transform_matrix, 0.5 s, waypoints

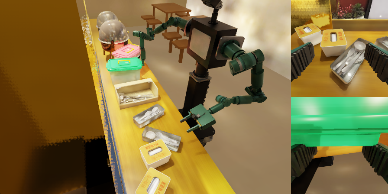R 358 -447 194, -2 2 -100, -17 -99 -2, 70. L 352 475 213, 92 2 -40, 1 -100 -1, 80. Camera 802 1058 1012, -23 -74 -63, -95 30 0
right matrix: 0.985 -0.170 -0.018 0.358 -0.170 -0.985 0.021 -0.447 -0.021 -0.018 -1.000 0.194; gripper: 0.070
left matrix: 0.398 0.014 0.917 0.352 -0.005 -1.000 0.018 0.475 0.917 -0.012 -0.398 0.213; gripper: 0.080

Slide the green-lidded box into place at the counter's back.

right matrix: 0.988 -0.156 -0.007 0.371 -0.156 -0.987 0.035 -0.451 -0.012 -0.033 -0.999 0.194
left matrix: 0.398 0.014 0.917 0.352 -0.006 -1.000 0.018 0.475 0.917 -0.013 -0.398 0.213
